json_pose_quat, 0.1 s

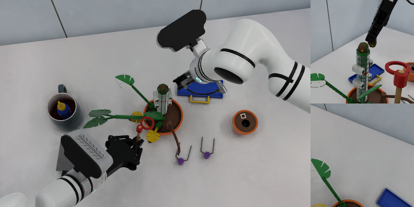R 470 -91 203, 34 13 -93, 46 -89 5, 18. L 340 35 165, 53 -63 -57, -76 -65 1, 5. Camera 102 23 1030, 35 -4 -94, -11 -99 0
{"right": {"position": [0.470, -0.091, 0.203], "rotation": [0.020, -0.954, -0.239, -0.182], "gripper": 0.018}, "left": {"position": [0.340, 0.035, 0.165], "rotation": [0.200, 0.805, -0.370, 0.419], "gripper": 0.005}}

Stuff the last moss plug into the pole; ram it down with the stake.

{"right": {"position": [0.459, -0.060, 0.242], "rotation": [0.052, -0.934, -0.292, -0.197], "gripper": 0.000}, "left": {"gripper": 0.000}}
